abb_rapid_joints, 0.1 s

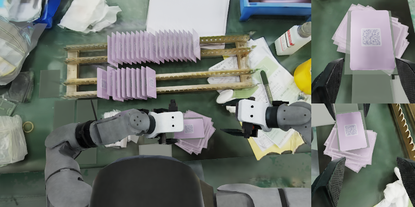R joints -6 -112 41 -13 58 -28 48, 177 -188 108, 13 71 -70, 99 -17 1, 60. L joints -46 30 -50 -37 -36 72 -23, 159 -67 49, -4 -69 -72, -100 1 4, 62. Camera 105 -4 696, 19 -1 -98, -4 -100 0
T_ROB_R: MoveAbsJ [-6.0,-111.6,40.8,-12.8,58.0,-27.6,48.3], vmax, fine, tool0;
T_ROB_R: g_MoveTo 59.8;
T_ROB_L: MoveAbsJ [-46.0,30.5,-50.3,-37.1,-36.1,72.3,-22.8], vmax, fine, tool0;
T_ROB_L: g_MoveTo 62.1;

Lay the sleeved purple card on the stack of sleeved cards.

T_ROB_R: MoveAbsJ [-5.5,-112.0,41.8,-10.7,59.0,-28.9,49.8], vmax, fine, tool0;
T_ROB_R: g_MoveTo 60.5;
T_ROB_L: MoveAbsJ [-46.2,29.3,-51.7,-36.3,-35.1,71.6,-22.1], vmax, fine, tool0;
T_ROB_L: g_MoveTo 51.3;
